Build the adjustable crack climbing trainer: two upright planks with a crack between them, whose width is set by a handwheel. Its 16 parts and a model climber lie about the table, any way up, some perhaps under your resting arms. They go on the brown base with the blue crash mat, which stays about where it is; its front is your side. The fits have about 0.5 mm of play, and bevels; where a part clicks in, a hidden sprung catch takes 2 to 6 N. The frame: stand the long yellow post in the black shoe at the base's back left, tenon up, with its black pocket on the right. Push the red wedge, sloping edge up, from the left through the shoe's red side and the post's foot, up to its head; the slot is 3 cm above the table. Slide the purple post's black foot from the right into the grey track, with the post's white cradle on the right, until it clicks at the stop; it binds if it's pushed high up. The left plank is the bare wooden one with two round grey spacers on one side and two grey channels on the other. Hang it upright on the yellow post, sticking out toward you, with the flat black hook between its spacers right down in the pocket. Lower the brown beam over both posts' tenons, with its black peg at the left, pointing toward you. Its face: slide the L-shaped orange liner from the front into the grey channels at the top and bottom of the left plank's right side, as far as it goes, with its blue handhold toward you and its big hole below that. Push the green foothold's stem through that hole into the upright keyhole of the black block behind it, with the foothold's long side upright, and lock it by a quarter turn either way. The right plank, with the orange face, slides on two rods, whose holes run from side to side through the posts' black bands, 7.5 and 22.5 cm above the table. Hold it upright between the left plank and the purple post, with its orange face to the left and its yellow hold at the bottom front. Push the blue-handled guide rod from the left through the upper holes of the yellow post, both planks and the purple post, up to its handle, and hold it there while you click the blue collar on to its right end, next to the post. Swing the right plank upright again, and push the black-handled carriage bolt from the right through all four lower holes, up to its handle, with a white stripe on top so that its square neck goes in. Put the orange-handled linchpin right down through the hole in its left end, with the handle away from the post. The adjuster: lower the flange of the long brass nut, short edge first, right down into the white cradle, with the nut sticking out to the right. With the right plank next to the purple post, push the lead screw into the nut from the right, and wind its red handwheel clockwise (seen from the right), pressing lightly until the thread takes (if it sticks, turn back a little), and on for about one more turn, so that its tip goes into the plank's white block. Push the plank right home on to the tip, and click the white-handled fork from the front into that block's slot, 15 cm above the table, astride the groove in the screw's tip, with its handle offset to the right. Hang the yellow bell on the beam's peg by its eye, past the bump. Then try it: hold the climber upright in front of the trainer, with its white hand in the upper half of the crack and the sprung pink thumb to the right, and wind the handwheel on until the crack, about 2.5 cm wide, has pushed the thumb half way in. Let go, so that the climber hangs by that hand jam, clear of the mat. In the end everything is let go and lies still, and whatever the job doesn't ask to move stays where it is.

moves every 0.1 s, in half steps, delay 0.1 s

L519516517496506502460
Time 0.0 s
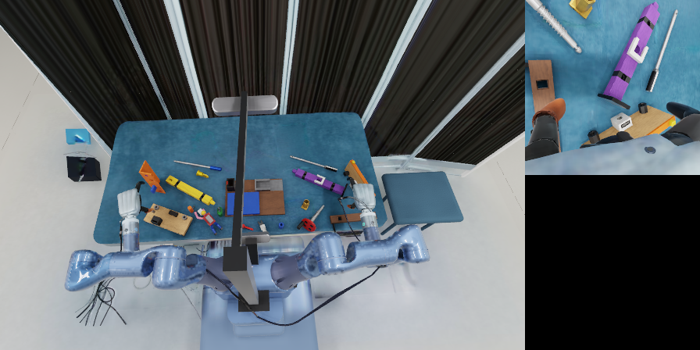C562 R591775373470585544496453588102e610706298 L377768367538576552471456585105e372703287

L538534532494512506460
L537532528494512504476
L536530530490516505500
L542532536485522509500
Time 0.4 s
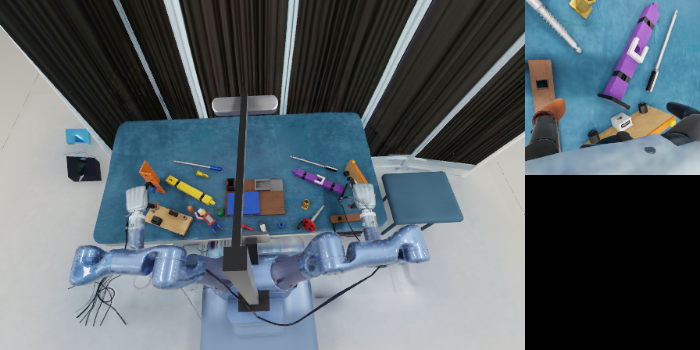C562 R591775373470585544496453588102e610706298 L384774373539580545480460589060e373704292

L534522530490520507500
L530522530489522511500
L538528536485526513500
L546528541483532513500
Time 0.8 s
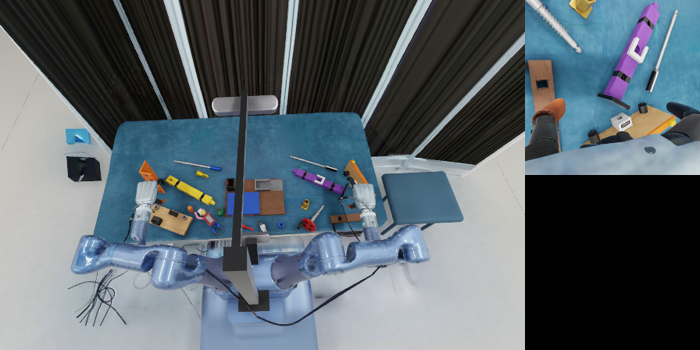C562 R591775373470585544496453588102e610706298 L392780380540587530498468595060e374702300

L542528536481532513500
L536530534483530517500
L536530534483530515500
L534536532481532515500
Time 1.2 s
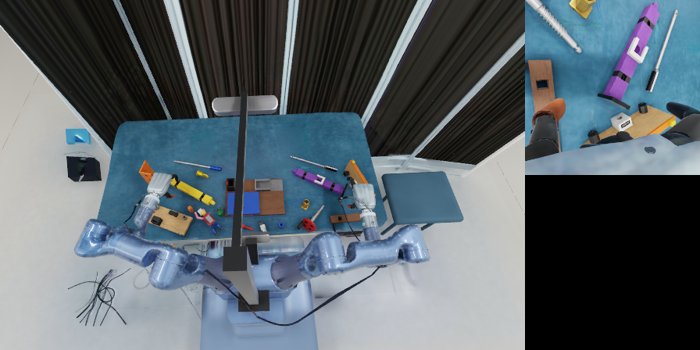C562 R591775373470585544496453588102e610706298 L400786387537592510521481596060e377699310

L532540534483532517500
L529544528485528513500
L523544519487522511500
L515540513489518509500
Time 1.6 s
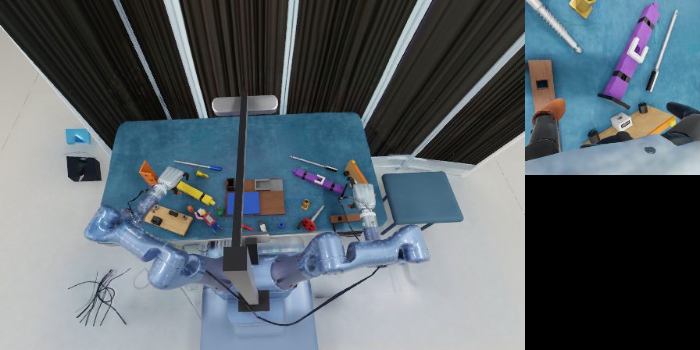C562 R591775373470585544496453588102e610706298 L406794392529596494540494591060e382700320

L513528511494514506500
L506524506498508506500
L504522502498504504500
L504522500
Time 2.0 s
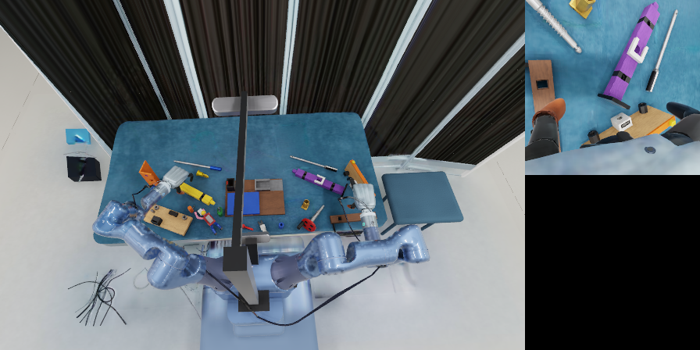C562 R591775373470585544496453588102e610706298 L408799394525596489546498589060e385703324

L504518502498504500500
L502518500
L502516502498504502500
L504516500
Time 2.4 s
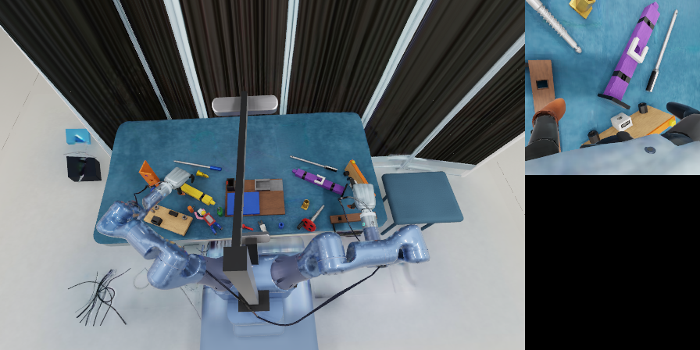C562 R591775373470585544496453588102e610706298 L408802394525596487548499588060e386706325

L504512500500504502500
L502506498
hold
hold
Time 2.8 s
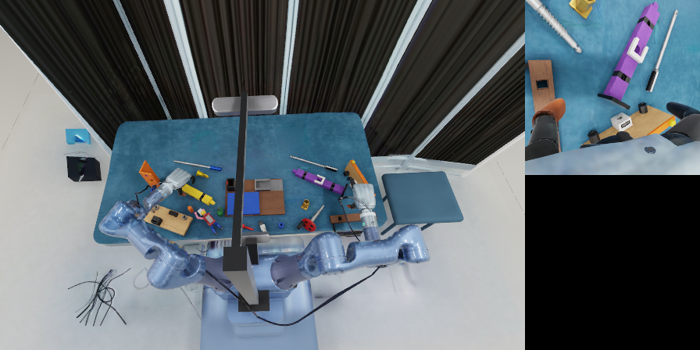C562 R591775373470585544496453588102e610706298 L408804394524596487549500587060e387708325

hold
L502516504
L502530506
L504536502
L502532498
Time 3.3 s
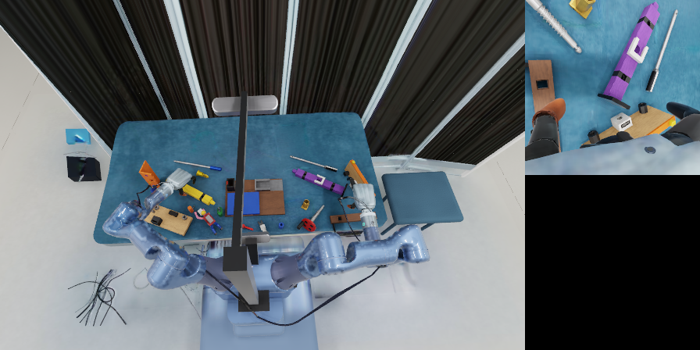C562 R591775373470585544496453588102e610706298 L408808395524596487549500587060e389712325

L500524498
L500520498
L500512498500500500460
L502506496500500500460
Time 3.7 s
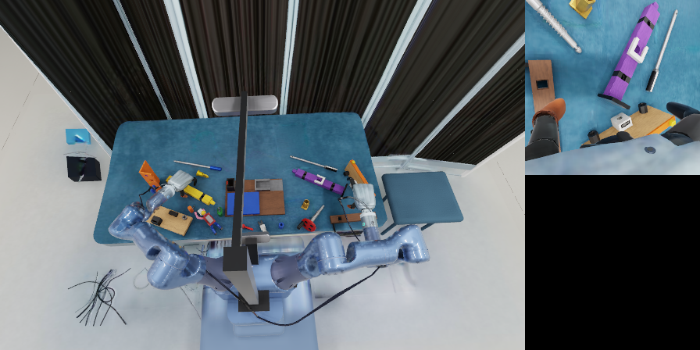C562 R591775373470585544496453588102e610706298 L409812395524596487549500587035e390717325

L500500498500500500470
L500500498500500500470
L498500500500500500470
L498494500
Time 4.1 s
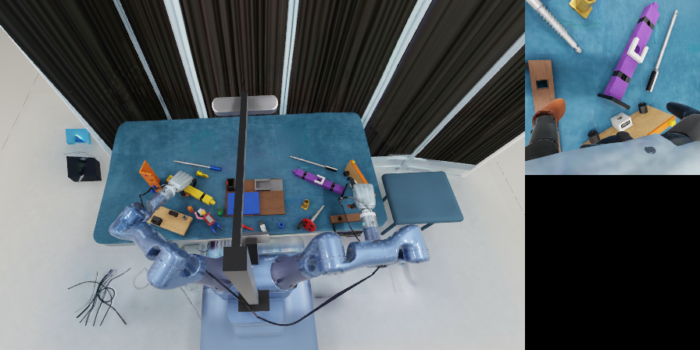C562 R591775373470585544496453588102e610706298 L409812395524596487549500587036e390716325

L498486500
L498470502
L500456506
L500466506
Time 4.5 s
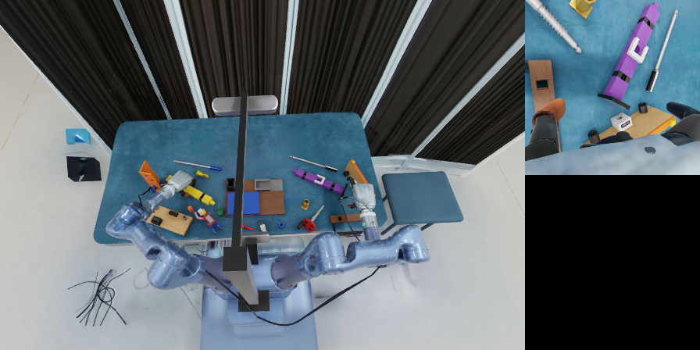C562 R591775373470585544496453588102e610706298 L409807394523596486550500587036e389713325

L498484506
L500496504
L500498504
L500498504
hold
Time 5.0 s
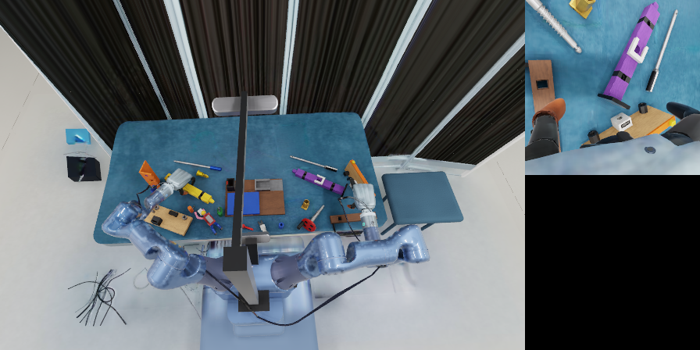C562 R591775373470585544496453588102e610706298 L408806395523596487549500587036e388709325

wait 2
L504482500498498498490
L506466500498498494490
L512444505497494484490
L520434505495492474490
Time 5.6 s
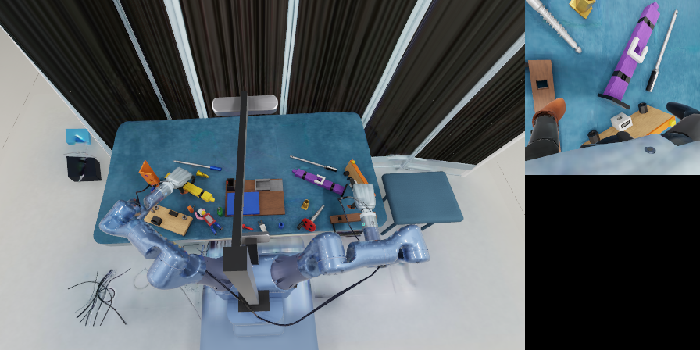C562 R591775373470585544496453588102e610706298 L410800395530594485547499588036e387705326

L532432508496492470490
L534438508494492470490
L538442506494490468490
L538446508494490468490
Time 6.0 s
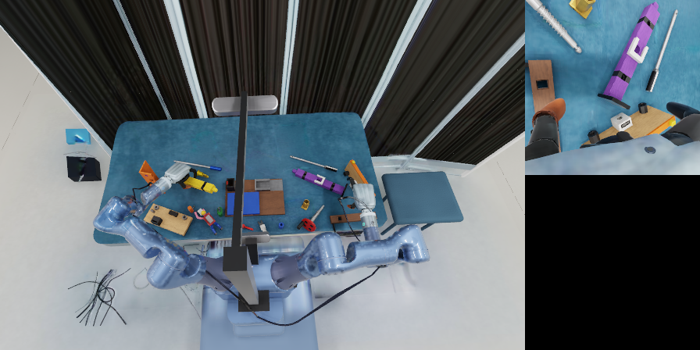C562 R591775373470585544496453588102e610706298 L418787396552584484540493591036e386700325

L540450506494490466490
L540452506494490468490
L542456506494490468490
L542458506494490466490
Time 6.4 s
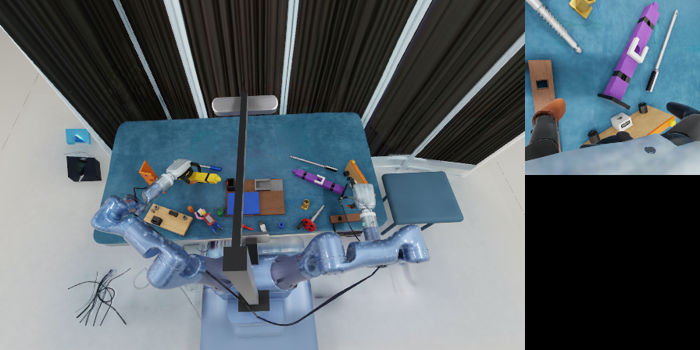C562 R591775373470585544496453588102e610706298 L426778397572568484531490595036e386698325

L542460506494490466490
L542464504492490466490
L544468502492490466490
L544468504492490466490
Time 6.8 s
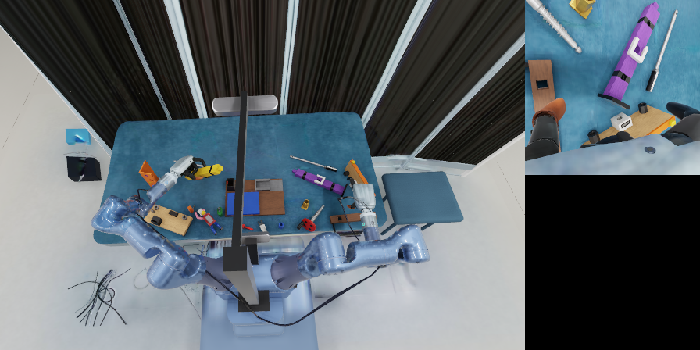C562 R591775373470585544496453588102e610706298 L435770399587547487521488597036e386698325

L544470504492490466490
L544472504492490466490
L546476503492490464490
L544478502492490464490
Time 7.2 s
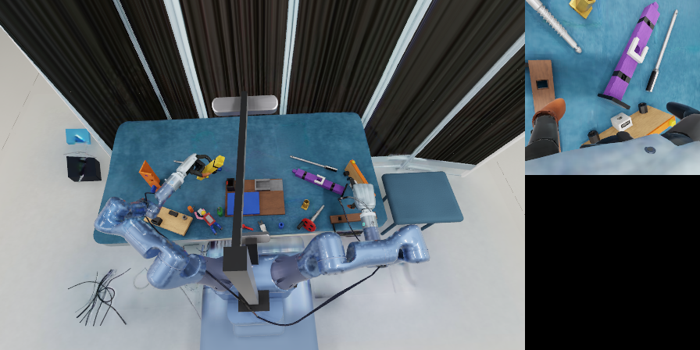C562 R591775373470585544496453588102e610706298 L443764400597523492511490599036e386702325

L544482502492490466490
L544484502492490466490
L544488502492490464490
L542494502492490464490
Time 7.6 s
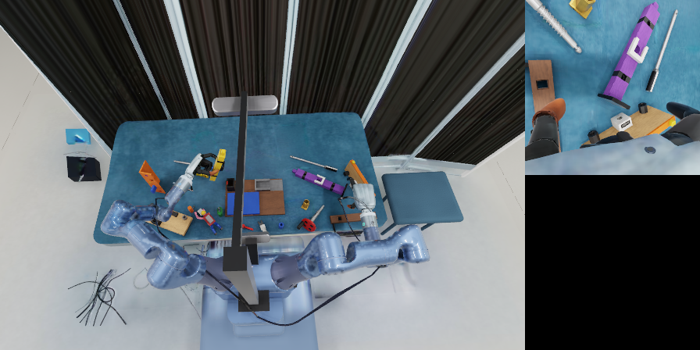C562 R591775373470585544496453588102e610706298 L452760401600499498502494600036e387708325

L526498501495494478490
L520506501495494482490
L518508503495492480490
L522514499495494480490
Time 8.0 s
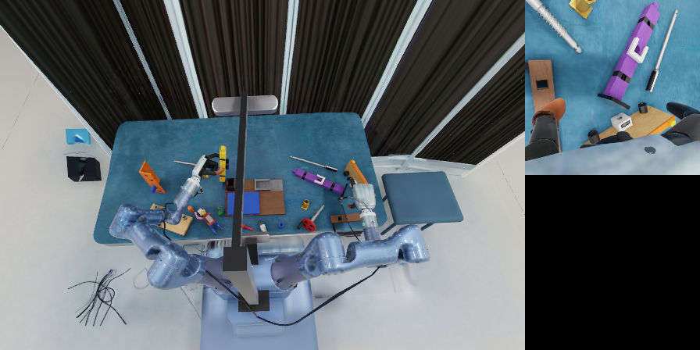C562 R591775373470585544496453588102e610706298 L457761402598483504496498600036e390715325

L514508501499496486490
L506508500498498492490
L502510500
L502514500500500496490
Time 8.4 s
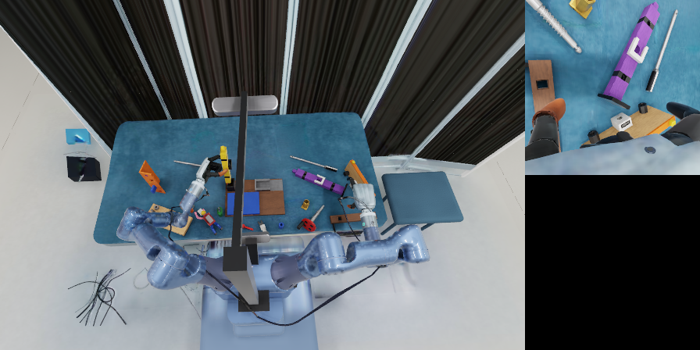C562 R591775373470585544496453588102e610706298 L459763402597476506494500600036e392721325

L504516498500498496490
L504518496498498496490
L502510498
L500504500
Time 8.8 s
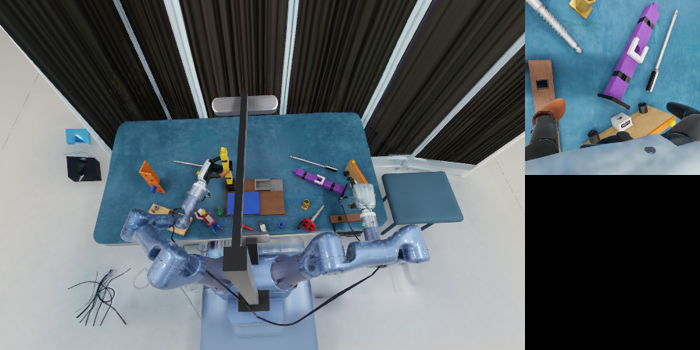C562 R591775373470585544496453588102e610706298 L459766402596473507493501600036e393723325

hold
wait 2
L502504496
L502510496
L502514496502500500490
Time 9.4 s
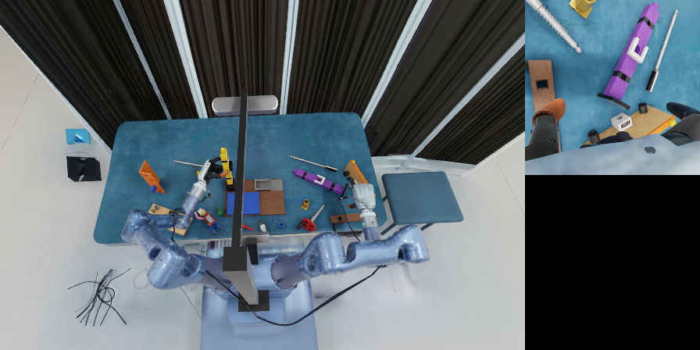C562 R591775373470585544496453588102e610706298 L459766402596473507493501600036e394725325

L502514496
L502512496
L500510498
L498510500
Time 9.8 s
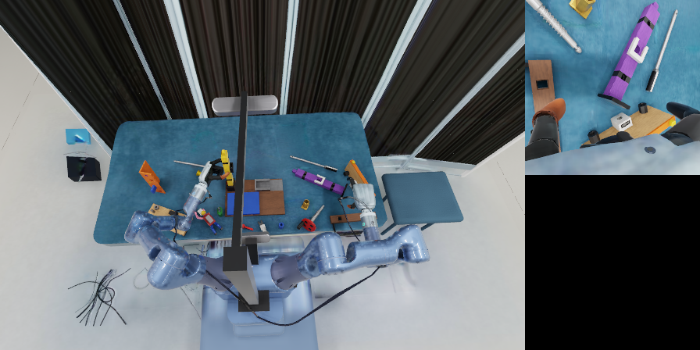C562 R591775373470585544496453588102e610706298 L460769401596473507493500600036e395727324

L500510500
L500512498
L500512498
L500514498
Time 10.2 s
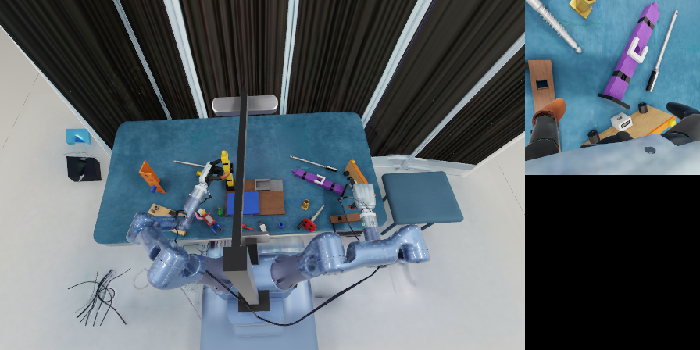C562 R591775373470585544496453588102e610706298 L459770401596473507493499600036e396728324

L502516496
L502514496
L500516498
L500518498
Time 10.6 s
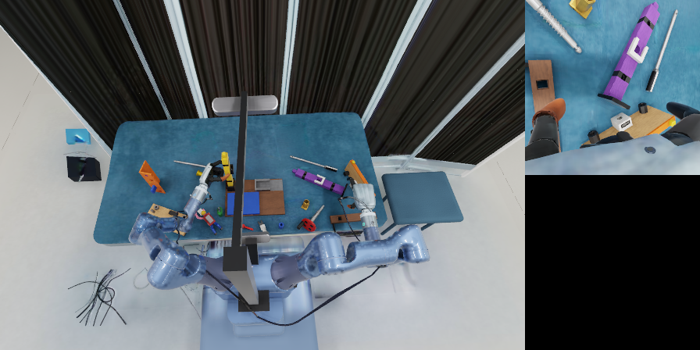C562 R591775373470585544496453588102e610706298 L459773401596473507493499600036e398731324

L502516498
L502514498
L500516498
L500514496
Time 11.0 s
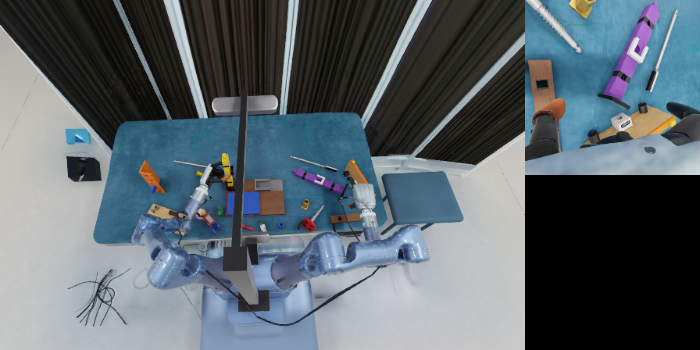C562 R591775373470585544496453588102e610706298 L459776401596473507493500600036e400733323

L502514496
L502516498
L502520498
L500522498
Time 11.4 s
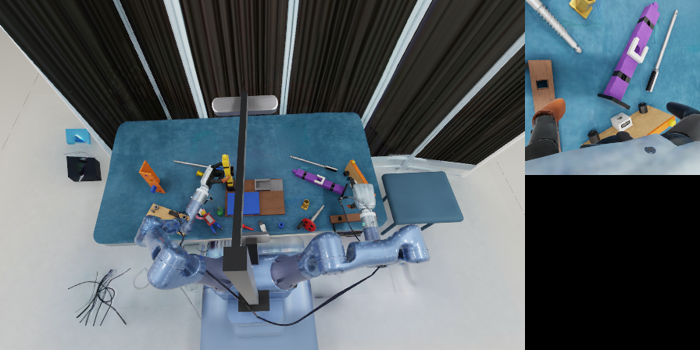C562 R591775373470585544496453588102e610706298 L460777401596471506493498600036e401735323

L500524498
L500522498
L500518498
L500518498
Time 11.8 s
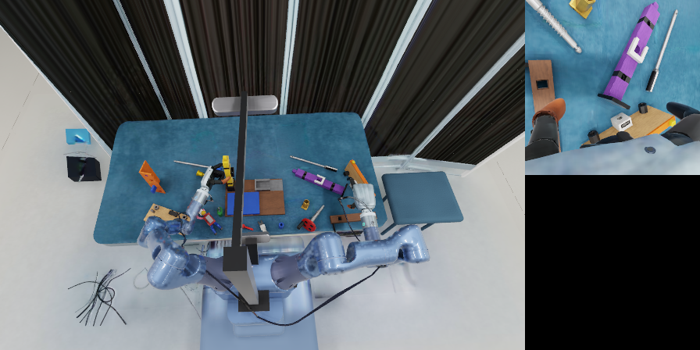C562 R591775373470585544496453588102e610706298 L459779401596472507493498600036e403736323

L500520496
L502520496
L502518494
L502520494
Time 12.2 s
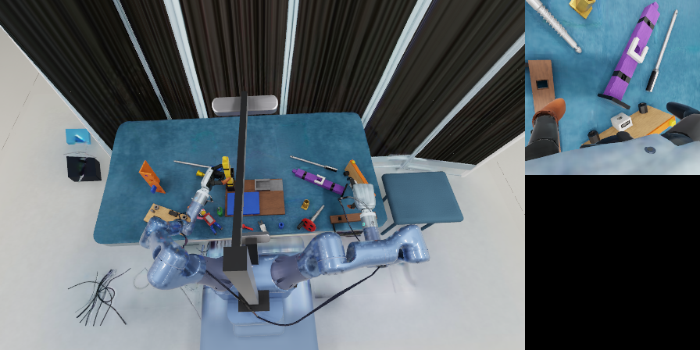C562 R591775373470585544496453588102e610706298 L459781401596471507493498600036e405738322

L502524494
L502524494
L502522494496502504490
L500500500500500500490
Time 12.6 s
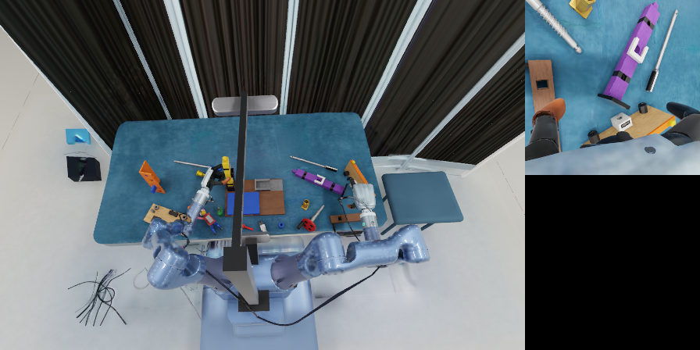C562 R591775373470585544496453588102e610706298 L459781401595470506492497600036e406739322

hold
hold
hold
hold
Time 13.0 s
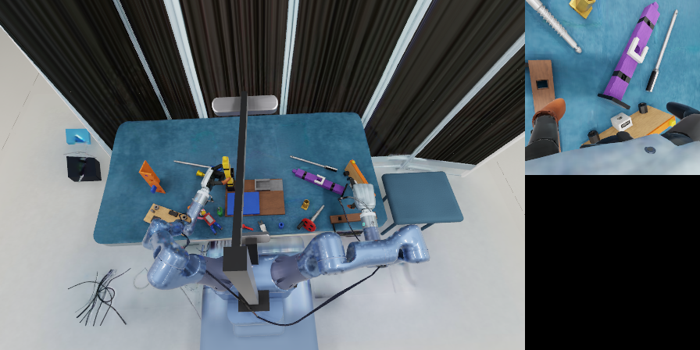C562 R591775373470585544496453588102e610706298 L459781401595470506492497600036e406739322

L500502500500500500526
L500502500500500500526
L500502500500500500521
L500502500500500500507
L500500500500500500505
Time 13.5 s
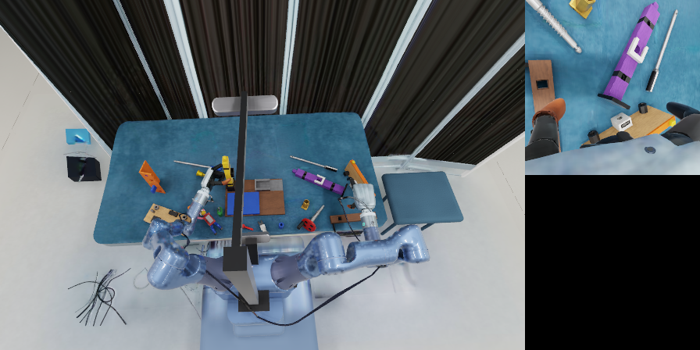C562 R591775373470585544496453588102e610706298 L459781401595471506492497600049e406739322

hold
hold
L480496499
L464492498
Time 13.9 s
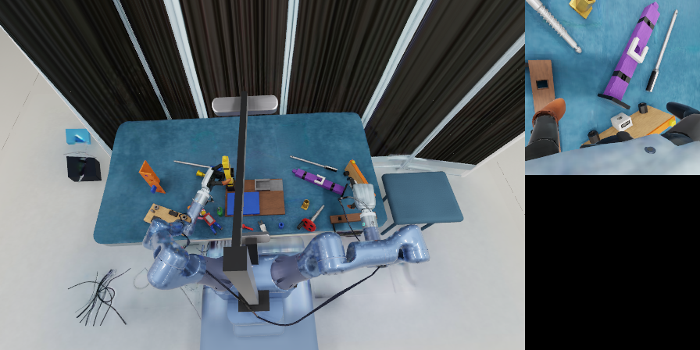C562 R591775373470585544496453588102e610706298 L459781401595470506493497600049e405739321

L442486493502500504484
L433482486502502508484
L446484491502502508492
L469490478503504520500
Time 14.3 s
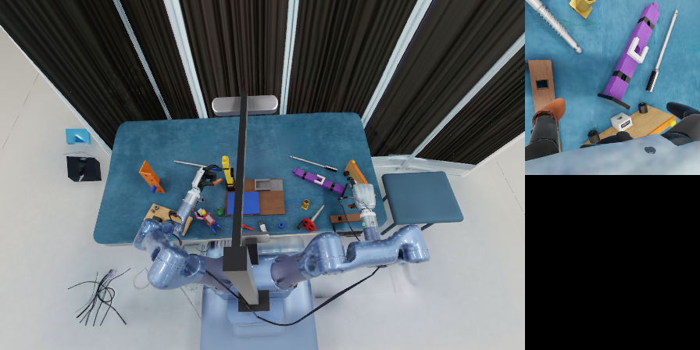C562 R591775373470585544496453588102e610706298 L447778400596474506493497600039e398733320

L482496461504508532500
L487500453502508534500
L497502454504506536500
L509506450502508534500
